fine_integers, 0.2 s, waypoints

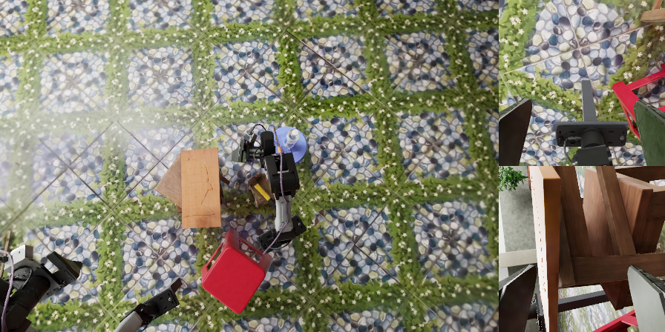R 402 -282 365, 58 77 -28, -4 -31 -95, 79. L 273 350 686, 46 -1 -89, 1 -100 2, 87. Camera 165 -240 1483, 15 -8 -99, -49 -87 0
40244,-28170,36469,-18327,4532,-5559,7896,27302,34979,68557,30375,145,7356,8700

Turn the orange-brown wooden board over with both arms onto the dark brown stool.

39943,-26714,38019,-16239,4033,-3883,8496,27288,34971,68566,30372,144,7355,8700
